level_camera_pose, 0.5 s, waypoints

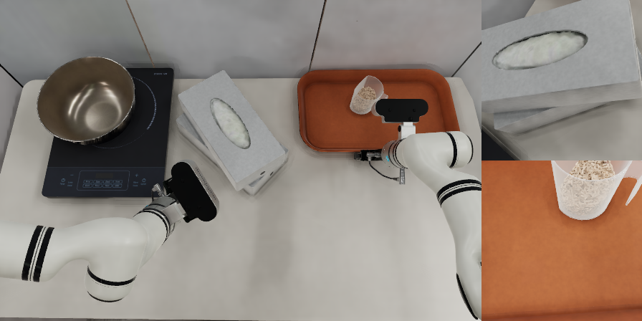R 294 836 340, 1 93 36, 100 -1 -1, 59. L -125 721 219, 11 85 52, 49 41 -77, 25. Camera 858, -3 93 37, 100 3 0
R574709335501593536600499499059 L469680305511585552549541423025

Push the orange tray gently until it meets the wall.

R573708336500593537600500499060 L469680305511585552549541423024
